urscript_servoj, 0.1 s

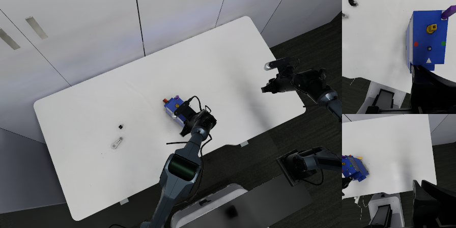R joints -8 80 -48 0 42 -1, 300 -343 277, 31 -5 -95, -11 -99 2, 16. L joints -52 136 -92 24 47 -88, 329 -13 106, 24 10 -97, 37 -93 0, 6. Camera 132 192 1229, 23 -13 -96, -43 -90 2
servoj([-0.1388, 1.3986, -0.8410, 0.0000, 0.7372, -0.0142]) # right
rq_move(214) # right
servoj([-0.9064, 2.3784, -1.6054, 0.4106, 0.8280, -1.5429]) # left
rq_move(239) # left

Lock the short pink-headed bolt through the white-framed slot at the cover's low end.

rq_move(211) # right
servoj([-0.9013, 2.3542, -1.5496, 0.4167, 0.7672, -1.5682]) # left
rq_move(255) # left
